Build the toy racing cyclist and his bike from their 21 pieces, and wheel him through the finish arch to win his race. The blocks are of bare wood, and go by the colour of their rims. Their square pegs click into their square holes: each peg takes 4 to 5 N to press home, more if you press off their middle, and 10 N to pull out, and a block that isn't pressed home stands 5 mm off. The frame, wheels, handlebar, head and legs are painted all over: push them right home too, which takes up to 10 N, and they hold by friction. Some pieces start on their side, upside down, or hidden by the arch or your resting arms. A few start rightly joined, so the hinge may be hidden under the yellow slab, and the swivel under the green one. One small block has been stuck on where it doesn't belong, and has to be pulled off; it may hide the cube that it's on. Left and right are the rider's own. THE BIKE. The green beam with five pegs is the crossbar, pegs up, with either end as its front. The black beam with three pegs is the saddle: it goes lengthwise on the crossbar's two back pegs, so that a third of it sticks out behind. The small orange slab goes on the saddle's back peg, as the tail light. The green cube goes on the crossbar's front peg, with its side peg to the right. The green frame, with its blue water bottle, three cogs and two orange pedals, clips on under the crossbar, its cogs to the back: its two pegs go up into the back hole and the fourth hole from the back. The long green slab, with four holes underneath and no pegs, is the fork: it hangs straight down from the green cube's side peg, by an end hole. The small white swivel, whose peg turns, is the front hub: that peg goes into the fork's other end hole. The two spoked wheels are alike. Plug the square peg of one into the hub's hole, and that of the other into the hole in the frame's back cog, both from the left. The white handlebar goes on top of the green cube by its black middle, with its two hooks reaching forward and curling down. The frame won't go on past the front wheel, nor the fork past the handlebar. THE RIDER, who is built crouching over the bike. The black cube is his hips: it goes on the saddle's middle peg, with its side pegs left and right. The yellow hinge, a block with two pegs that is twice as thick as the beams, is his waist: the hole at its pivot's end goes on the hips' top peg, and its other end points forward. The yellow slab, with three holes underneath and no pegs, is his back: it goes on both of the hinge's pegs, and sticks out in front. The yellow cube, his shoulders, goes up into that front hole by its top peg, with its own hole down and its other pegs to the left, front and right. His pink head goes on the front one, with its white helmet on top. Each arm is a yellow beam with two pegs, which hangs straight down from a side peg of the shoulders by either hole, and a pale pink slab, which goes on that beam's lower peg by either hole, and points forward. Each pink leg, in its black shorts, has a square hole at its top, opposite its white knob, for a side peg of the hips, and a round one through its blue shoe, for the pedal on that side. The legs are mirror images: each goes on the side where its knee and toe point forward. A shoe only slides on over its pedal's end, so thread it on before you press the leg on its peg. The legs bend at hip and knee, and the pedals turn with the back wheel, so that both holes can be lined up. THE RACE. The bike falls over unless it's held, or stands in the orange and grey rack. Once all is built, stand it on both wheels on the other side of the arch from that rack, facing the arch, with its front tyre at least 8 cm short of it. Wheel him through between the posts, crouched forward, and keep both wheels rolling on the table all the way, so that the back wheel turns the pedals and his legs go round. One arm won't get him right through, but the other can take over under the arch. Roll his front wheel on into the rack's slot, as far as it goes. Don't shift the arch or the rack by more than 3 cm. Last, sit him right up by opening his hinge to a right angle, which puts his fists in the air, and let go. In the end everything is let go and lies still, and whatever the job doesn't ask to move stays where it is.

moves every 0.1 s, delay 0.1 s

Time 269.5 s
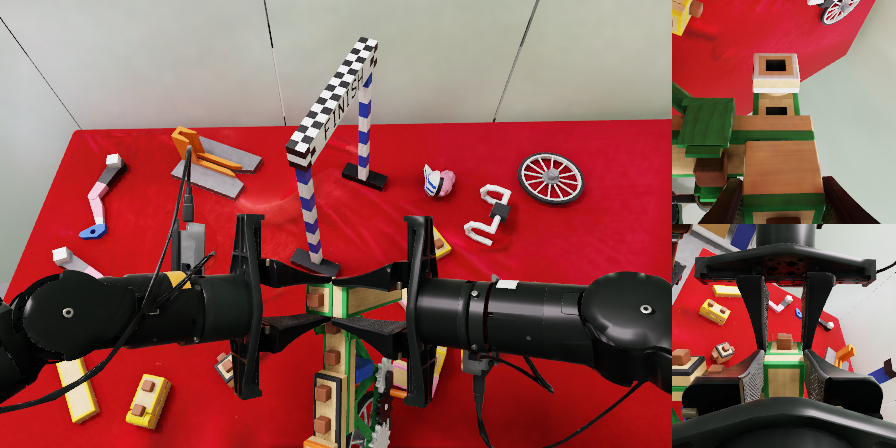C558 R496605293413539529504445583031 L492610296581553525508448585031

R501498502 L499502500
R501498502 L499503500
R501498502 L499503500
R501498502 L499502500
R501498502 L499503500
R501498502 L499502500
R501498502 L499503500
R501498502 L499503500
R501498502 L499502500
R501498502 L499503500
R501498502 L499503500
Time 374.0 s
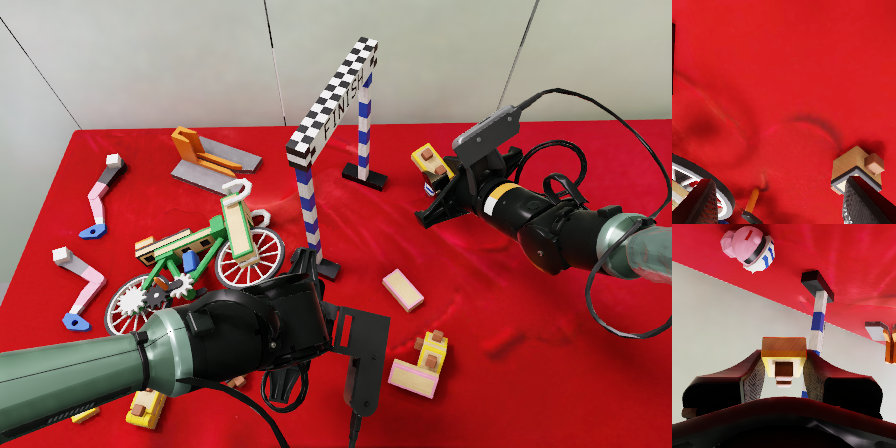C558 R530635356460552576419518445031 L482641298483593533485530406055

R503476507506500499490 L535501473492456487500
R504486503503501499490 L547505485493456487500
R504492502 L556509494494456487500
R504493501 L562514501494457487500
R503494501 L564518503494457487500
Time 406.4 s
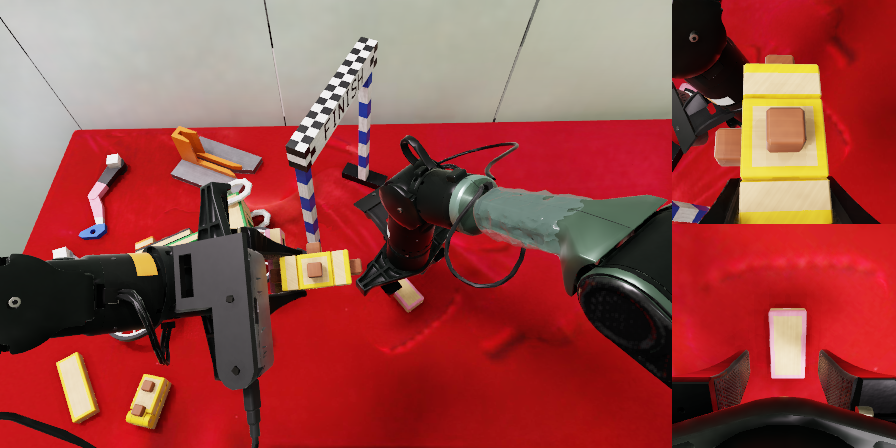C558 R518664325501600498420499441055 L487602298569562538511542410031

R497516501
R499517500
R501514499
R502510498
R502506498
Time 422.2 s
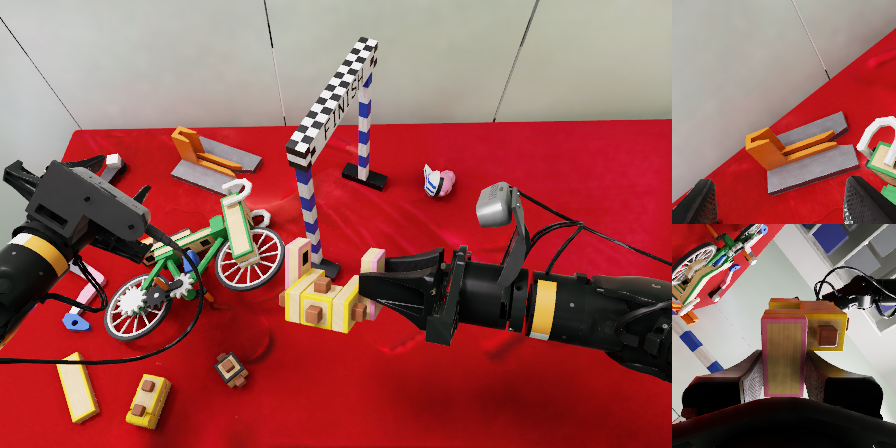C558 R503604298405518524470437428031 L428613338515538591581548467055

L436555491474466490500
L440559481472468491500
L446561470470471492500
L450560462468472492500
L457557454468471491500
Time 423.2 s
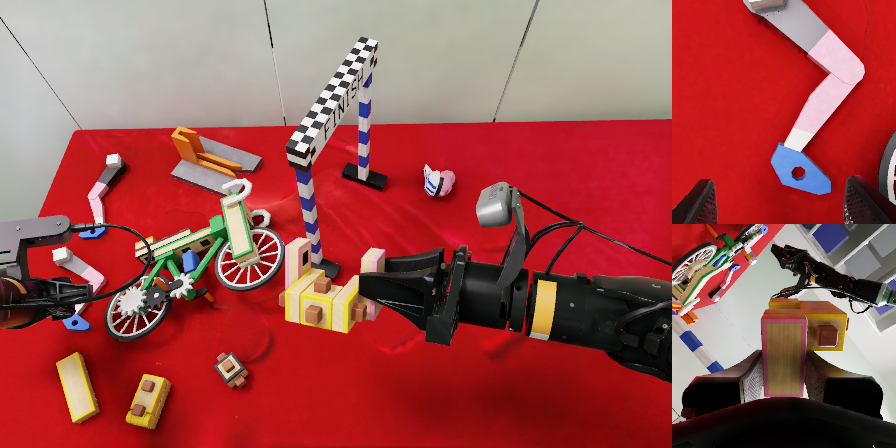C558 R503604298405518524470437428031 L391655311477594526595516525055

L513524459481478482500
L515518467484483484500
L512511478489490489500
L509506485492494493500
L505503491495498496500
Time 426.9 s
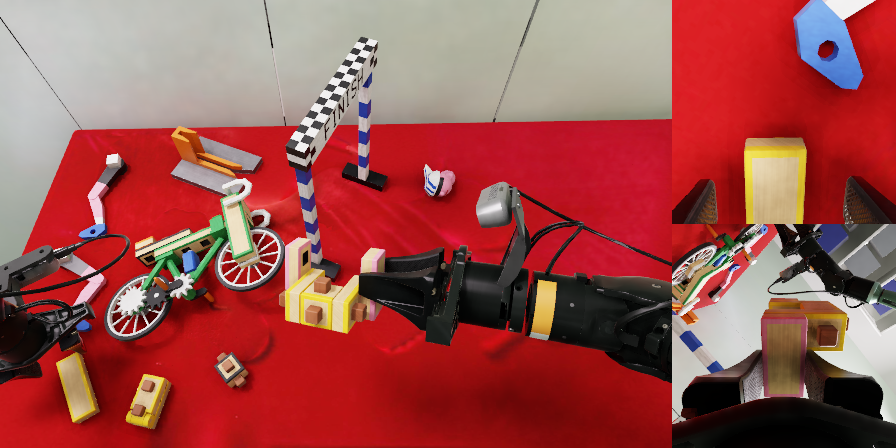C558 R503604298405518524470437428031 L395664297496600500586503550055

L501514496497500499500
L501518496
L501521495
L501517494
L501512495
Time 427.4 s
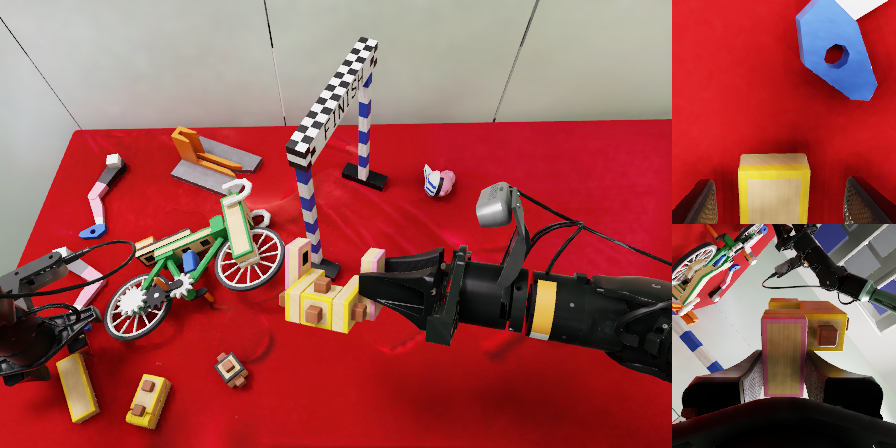C558 R503604298405518524470437428031 L396669297498600498586503551055

L500507495
L500504495
L500503494
L501503494
L501503494
L501503494
L501503494
L501503494
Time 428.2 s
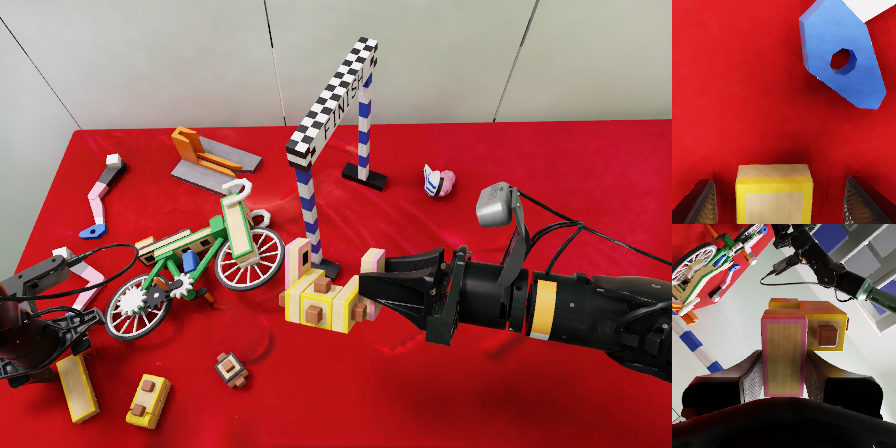C558 R503604298405518524470437428031 L396671297497600498586503551055

L500502496
L500501498
hold
hold
L500500499500500500460
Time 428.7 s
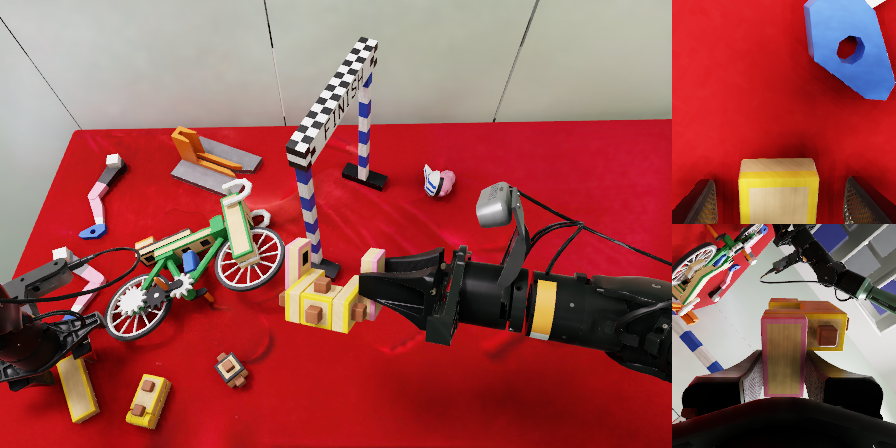C558 R503604298405518524470437428031 L396671296497600497586503550055

L500500499500500500460
L500500499500500500460
L500500500500500500471
L500500500500500500471
L500500500500500500471
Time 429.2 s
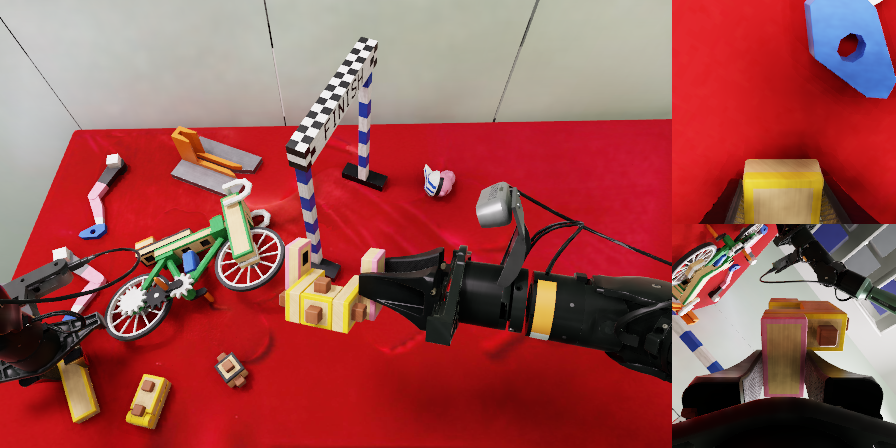C558 R503604298405518524470437428031 L396671296497600497586504550031

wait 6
R502499506502503500490 L500496500
R503498511504506500490 L500492500
R510496527508515498490 L501482501
R518495541511523496490 L502473502501500500490
R528500548511529491490 L509468508505499500490
R535505547509531488490 L517468514509498500490
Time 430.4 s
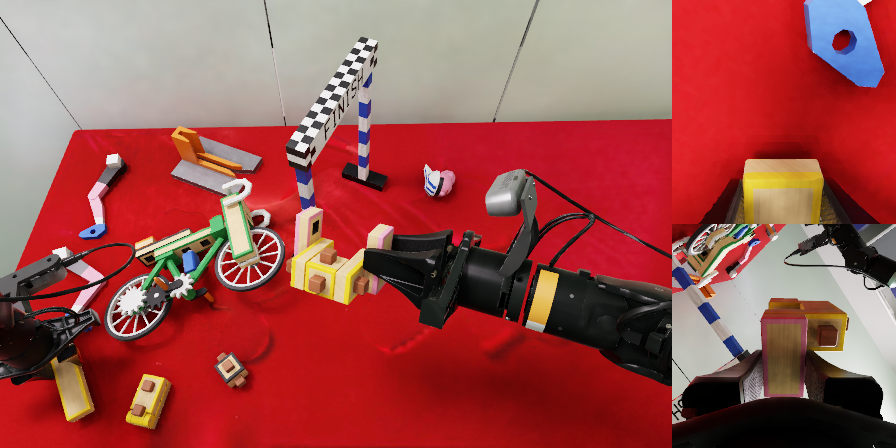C558 R506603306410517540457446428031 L396666296497600498586504550031

R538517537504528484490 L533465522517495499490
R539525528499525481490 L545463527522493497490
R536536512493517476490 L558461526526493492490
R532544499489511473490 L566460525528495488490
R526544488487504471490 L573464524528503485490
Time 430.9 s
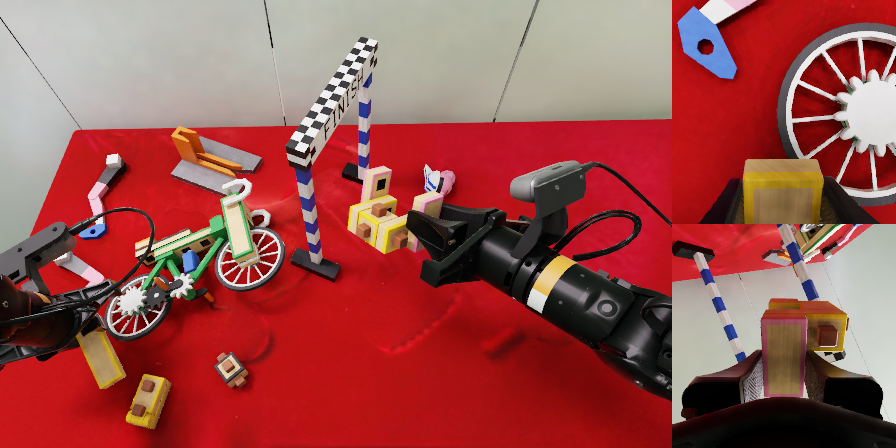C558 R521613318438539568422466448031 L414650306499596527584486553031

R521541482486499471490 L578470524526510484490
R513531478484497479490 L582476520525518485490
R506522476483496487490 L585478517524522487490
R495512475482497498490 L586477507523524487490
R487506474482497505490 L586477500521525486490
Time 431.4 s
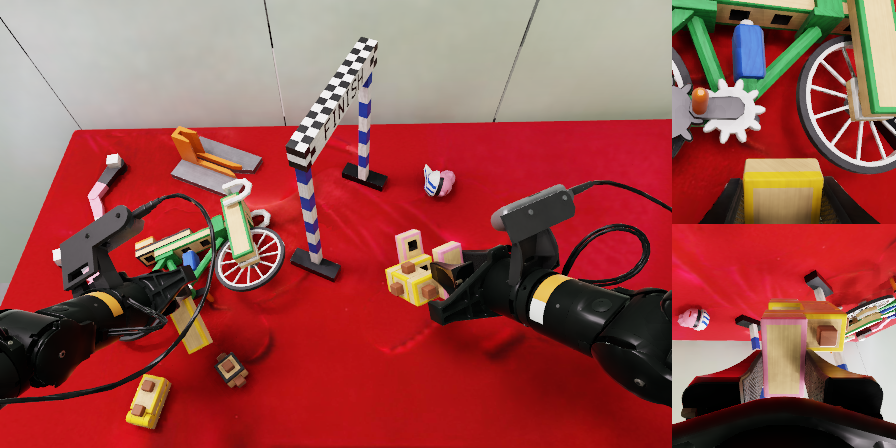C558 R527626311451567556415479451031 L444642313523582552588459525031

R484500478486497508490 L583477487519525485490
R483496482489497509490 L582475478518525484490
R487495488493498507490 L577473468516525483490
R490494492495499505490 L572473462515524483490
R494495496498499503490 L560474460512520483490
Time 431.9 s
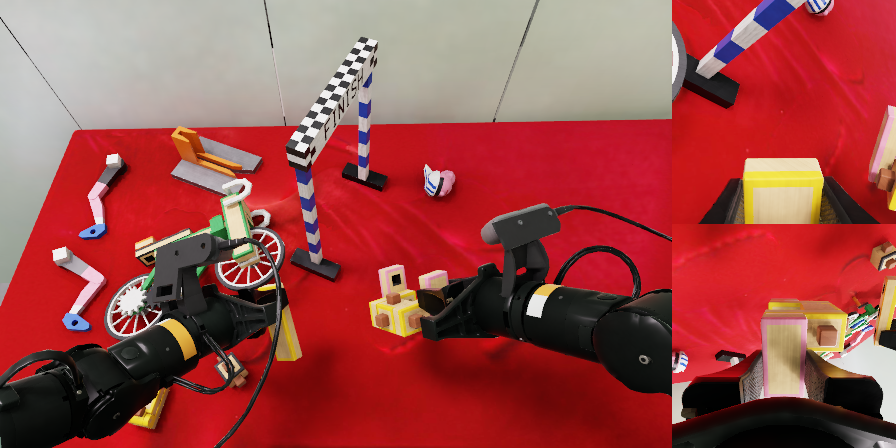C558 R522628303444571542419464454031 L478634306558560555579442480031

R496495497 L550475461510517484490
R497496498 L538481471507512487490
R498497499 L530487481505509491490
R498497499 L523494493503505494490
R498497499 L520497501502502496490
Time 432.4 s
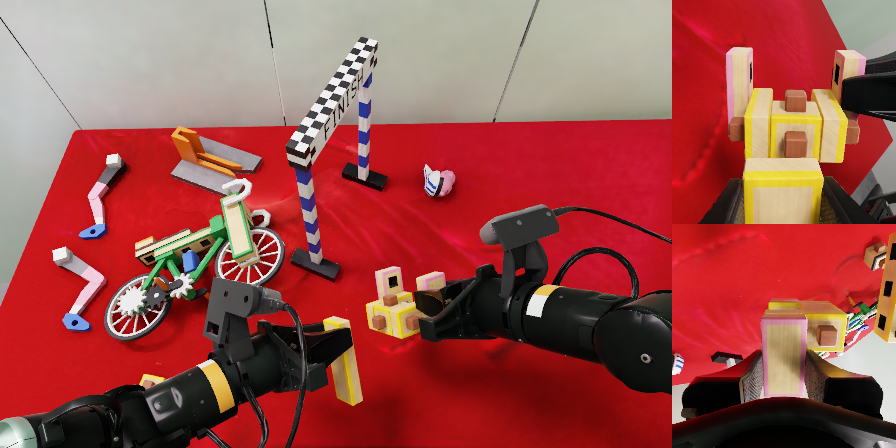C558 R522627302443571542420462454031 L496628293578543546562433458031

R498497499 L517496504502501496490
R499497499 L514494505502500497490
R498497499 L510492503502500497490
R498497499 L507492502501500497490
R499497499 L505492502501500497490
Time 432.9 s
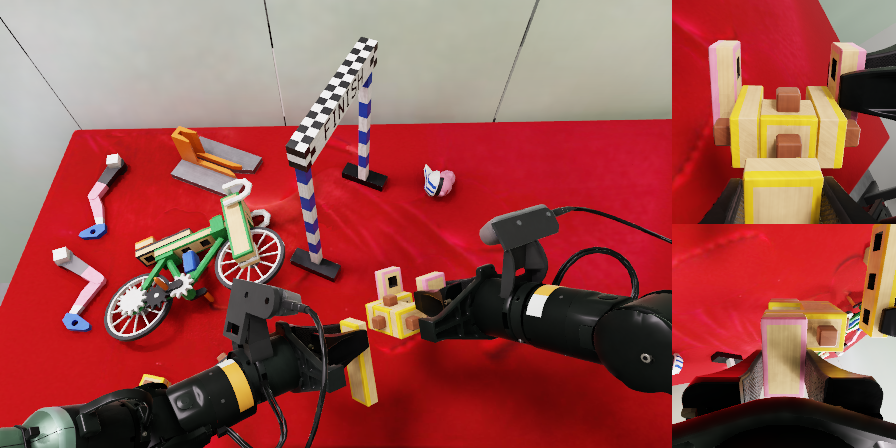C558 R522627302443571542420462454031 L500630293579543545561433457031

R498497499 L505492503501500497490
R498497499 L504492503501500497490
R499497499 L504492503502500497490
R498497499 L505491502502500498490
R498497499 L504492502
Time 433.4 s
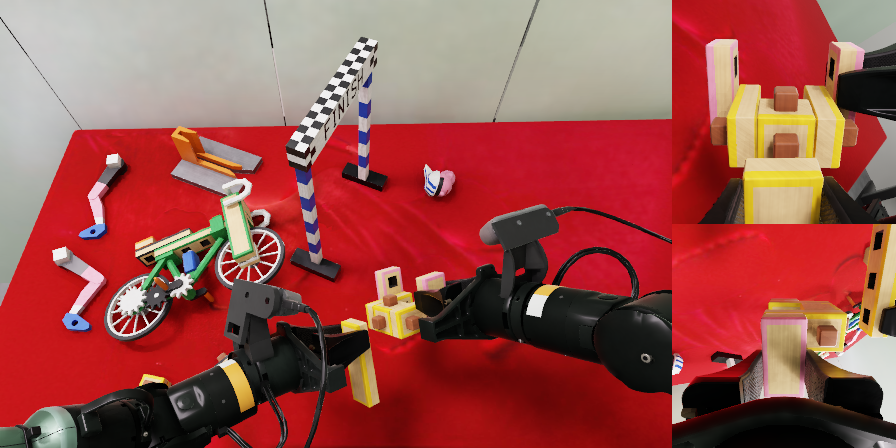C558 R522627302443571542420462454031 L501629293579542544560432457031

R498497499 L504492503
R499497499 L504493503
R499497499 L503493503
R498497499 L503493503
R498498499 L503493503
R499498499 L503493503
R499498499 L503493503
R499498499 L503493502
R498498499 L503493502
R499498499 L503495502
R499498499 L502495502
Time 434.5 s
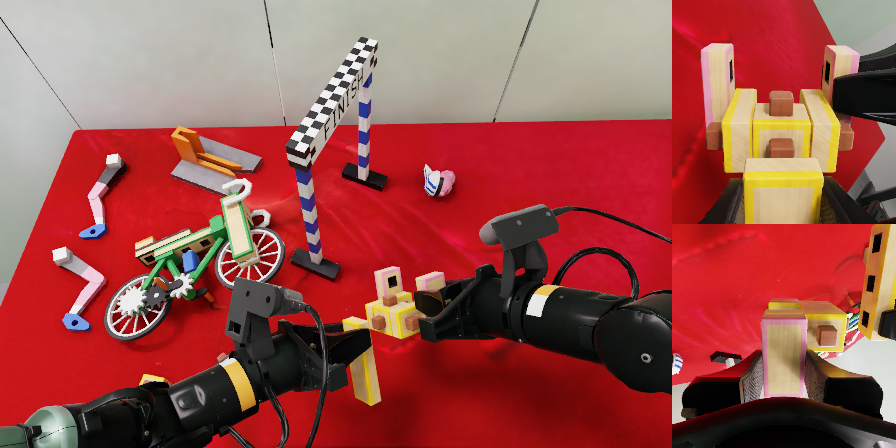C558 R521627302443571542420462454031 L501629293579541545560432457031

R499498499 L502495502
R499498499 L502495502
R499498499 L502495502
R499498499 L502495502
R499498499 L502495502
R499498499 L502495502
R499498499 L501496501
R499498499 L501498501
R499498499
R499498499
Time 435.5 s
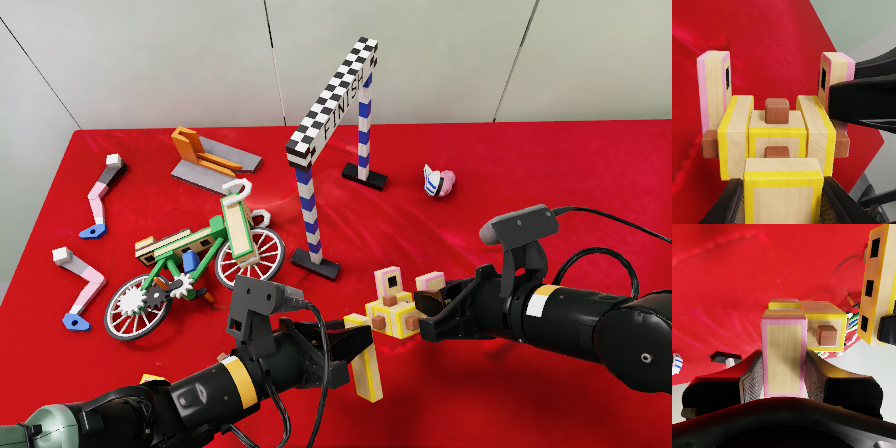C558 R521627302443571542420462454031 L501628294579541545559432457031

R499498499
R499498500
R499498500
R499498500
R499498500
R499498500
R499498500
R499498500
R499498500
R499498500
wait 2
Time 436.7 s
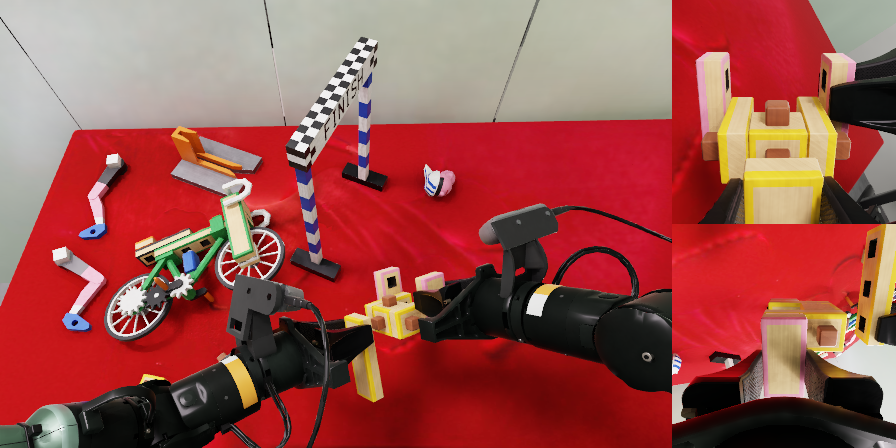C558 R521626302442571541420462454031 L501628294579541545559432456031

hold
hold
R500501500 L501501501
L503502502500501501490
L505503502
L505504503
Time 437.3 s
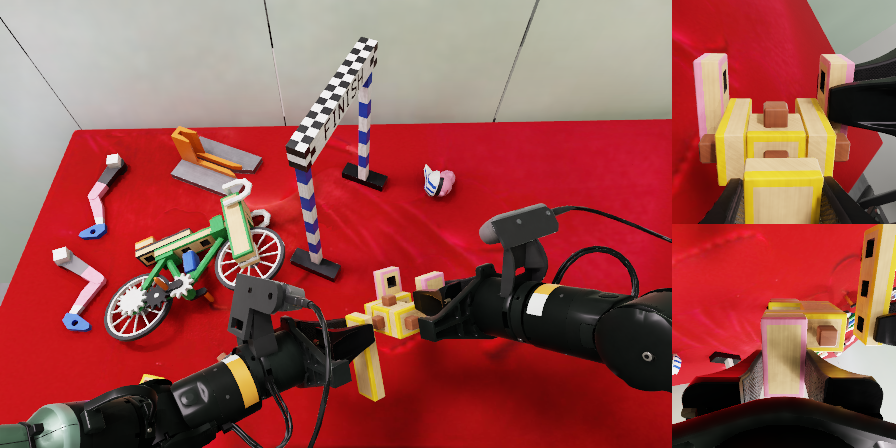C558 R521626302442571541420461454031 L502627294580540545559432456031

L505506502
L505506502
L504505502
L504503502
L503502502
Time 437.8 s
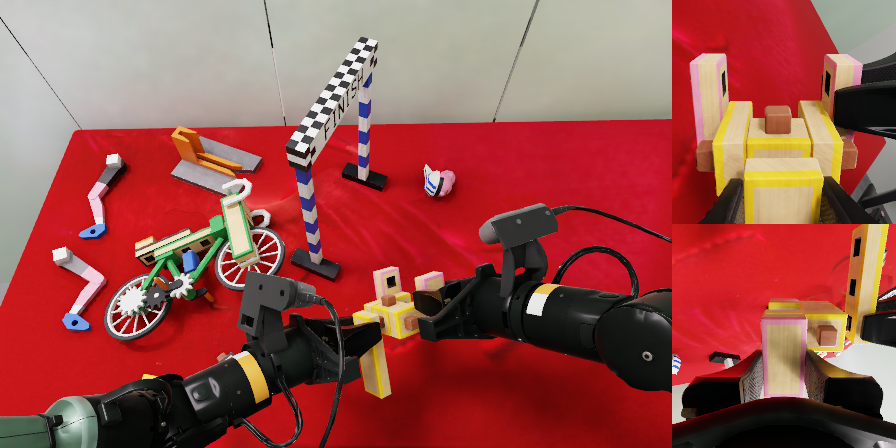C558 R521626302442571541420461454031 L504629295579541545560433456031

L503503501
L502502501
L502501501
hold
hold
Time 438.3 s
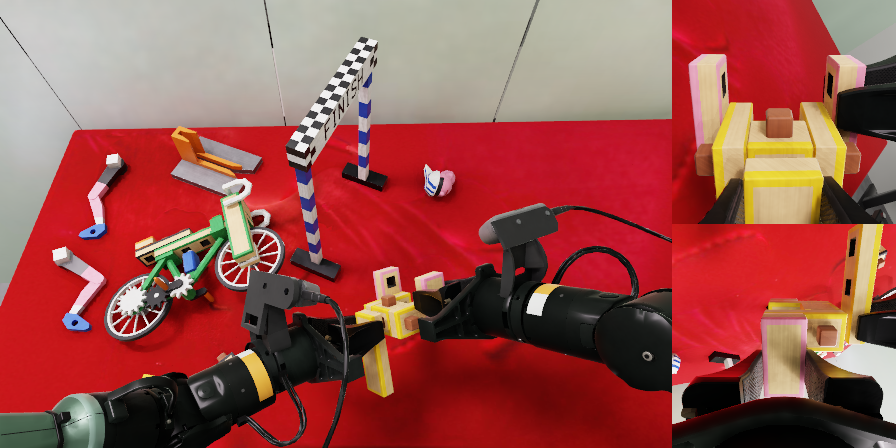C558 R521626302442570541420462454031 L505629296579541545560433456031

R495496497499500502490 L503502502
R489491495499500505490 L506502503499501500490
R486488493498500506490 L509502504
R483485492498499507490 L511502504
R483483491497499508490 L510501503
R480481489497498509490 L509501503
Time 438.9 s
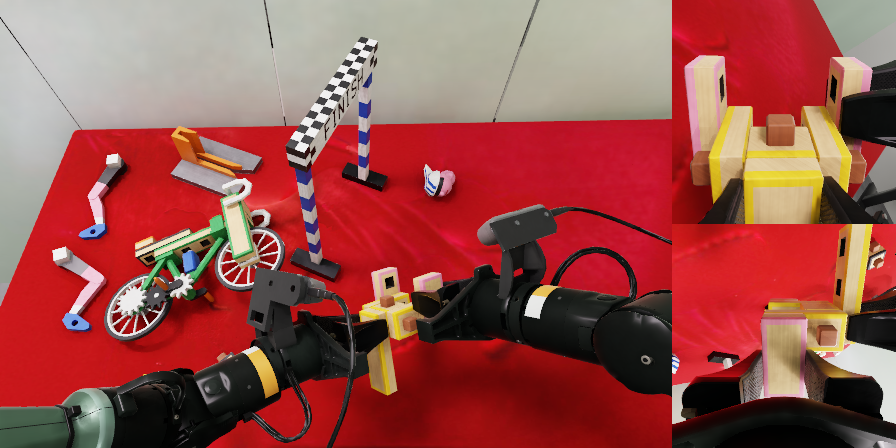C558 R521626302442570541420461454031 L506630296579542544560433456031

R479480489497498509490 L509499503500501499490
R479480489497498509490 L509497502501502498490
R479481489498497508490 L508500502500502499490
R479481489499496508490 L507503501500501501490
R479481489498497508490 L507503502
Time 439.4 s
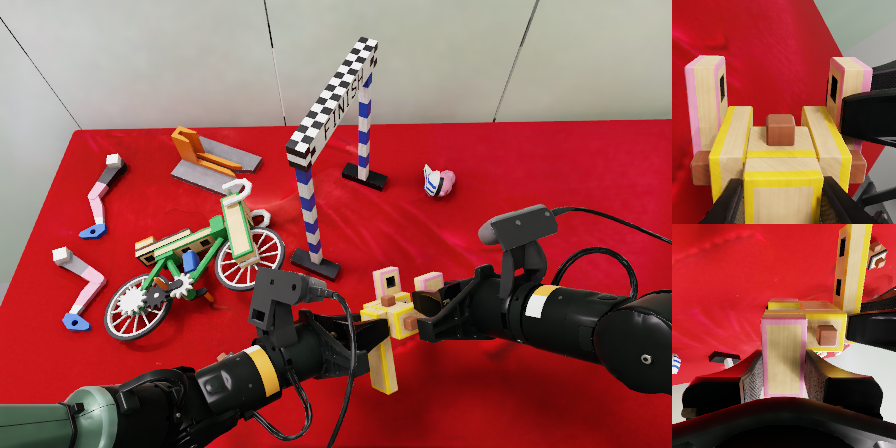C558 R521626302442570541420462454031 L506630297580542544559433456031

R480481489497498509490 L506503503
R479481489496500510490 L507500503500500499490
R479481489495501511490 L508497504
R486488493497500507490 L505498502
R493494497500498502490 L503500500
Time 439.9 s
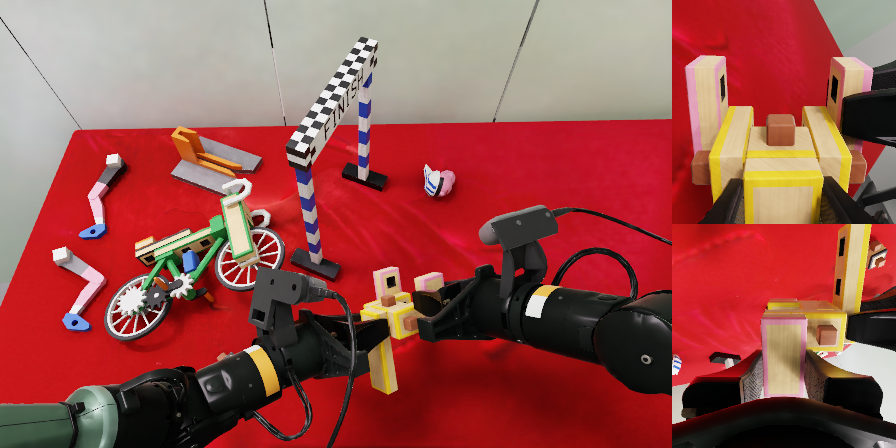C558 R521626302442570542420461454031 L506630297580542544560433456031

R499500499500499499490 L501500500
R506505502501499496490 L498501500
R506506502501500497490
R506506502501500497490 L498501500
R502503500500499498490 L499501500
